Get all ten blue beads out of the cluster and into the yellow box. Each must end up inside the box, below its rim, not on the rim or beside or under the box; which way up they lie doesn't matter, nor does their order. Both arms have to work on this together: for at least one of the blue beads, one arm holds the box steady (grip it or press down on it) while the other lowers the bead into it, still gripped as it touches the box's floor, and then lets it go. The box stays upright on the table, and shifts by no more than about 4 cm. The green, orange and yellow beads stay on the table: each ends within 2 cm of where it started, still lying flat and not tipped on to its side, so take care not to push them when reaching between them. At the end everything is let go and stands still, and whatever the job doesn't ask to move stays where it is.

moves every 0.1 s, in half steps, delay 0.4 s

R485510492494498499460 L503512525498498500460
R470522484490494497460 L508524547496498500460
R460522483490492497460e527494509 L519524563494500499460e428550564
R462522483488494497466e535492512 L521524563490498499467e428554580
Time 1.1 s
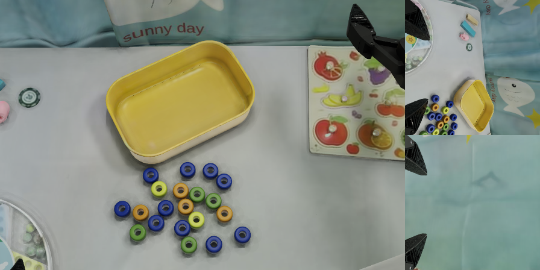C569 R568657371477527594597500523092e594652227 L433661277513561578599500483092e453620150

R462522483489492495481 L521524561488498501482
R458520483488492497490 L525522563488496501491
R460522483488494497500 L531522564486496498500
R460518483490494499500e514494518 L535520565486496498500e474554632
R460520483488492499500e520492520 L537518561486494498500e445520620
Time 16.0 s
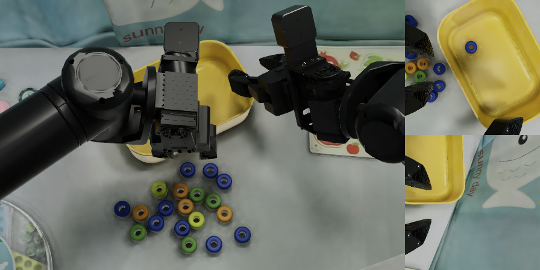C569 R522695360465568564590504544049e601639259 L494697318502600508600498497041e430615265

R552462484512510503500 L529502463496506500500
R556460487514512504500 L531504459496506500500e507492509
R554464486512510501500 L531504461498506500500e507488513
R554464484512510501500 L528504465498508502500
R558460489514512504500 L529506463496506502500
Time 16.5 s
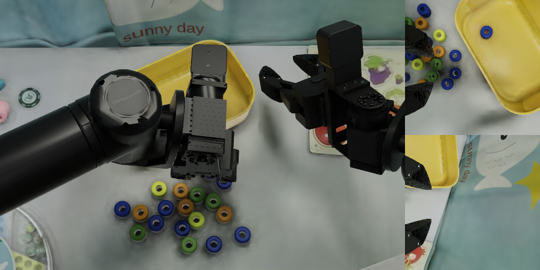C569 R534683356470559575593501536049e612641248 L502697309501600506600499493041e431615266

R554466488512510503500 L529506463498506500500
R554466486512510501500 L529512461498506500500e513494512
R554464488512512501500e523492456 L526514465498506502500e514488516
R548472490510510501500e517494462 L521510472498506502500
R533480492506506503500 L517508480
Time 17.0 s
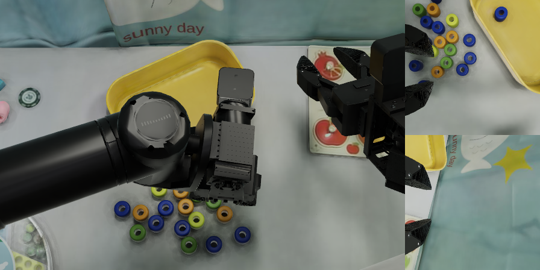C569 R548672354476548584596500527049e622639237 L509698300501600503599499489041e433615268

R527486493504504500500 L512512485498504500500
R523484493504504500500 L508518487e510488513
R521486492504506500500 L505518489e510482515
R519490496504504502500 L501512494500502502500
R513494495504502502500 L503508494
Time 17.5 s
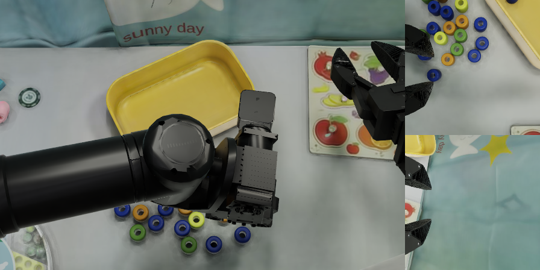C569 R559664352482539590598499520049e627637229 L515701293501600502599499485041e436615270

R513496495 L502508496
R509496495500502500500 L502508496498502502500
R508494497 L503508494e509486511
R508494497502502502500 L502506496e507484513
R510496497 L498504500
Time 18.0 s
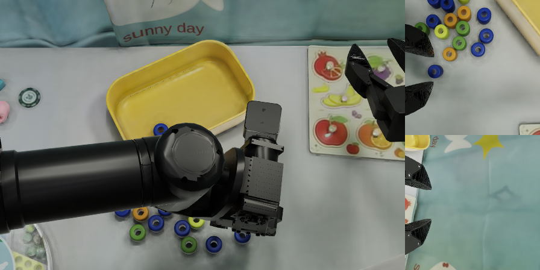C569 R564661351484536592599499517049e630635226 L516705291501600501599499483041e438613271

R506500497 L500504496
hold
hold
hold
hold
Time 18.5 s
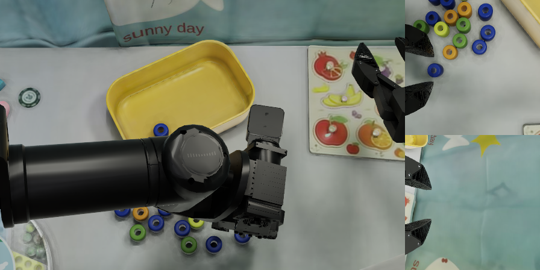C569 R566659351485534593599499516049e631635225 L517707290500600500598500483041e440612273

hold
hold
L502510500
L504522502
L500532502
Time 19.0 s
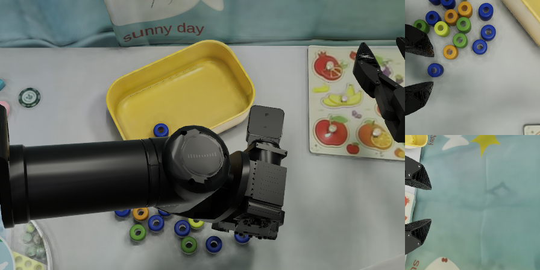C569 R566659351485534593599500516049e631634225 L517707290500600500598500483041e440612273

L498534500
L498520498500502500476
L498506498500502500476
L498474502500500500482
L498448504500500502493
L491430527500500500493
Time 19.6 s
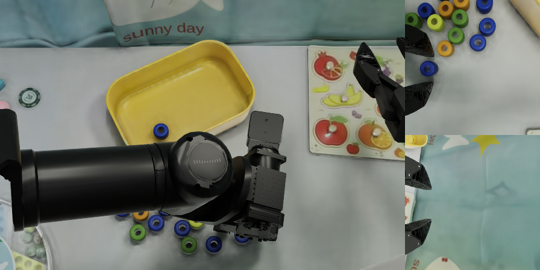C569 R566659351485534593599500516049e631634225 L517713290501600500598499482039e442614273

L481426544502500498493
L469434557
L471444555
L482470536e493464511
L492488519e499480508
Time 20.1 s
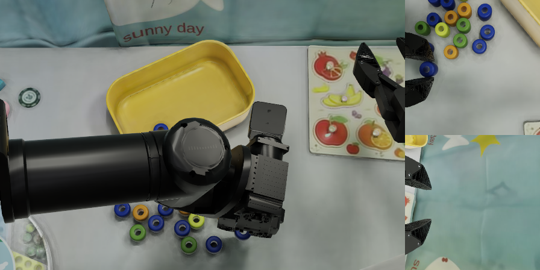C569 R566659351485534593599500516049e631634225 L516703291500600499598500481025e440610274

L496500502
hold
hold
L485498524
L470498547502502500490
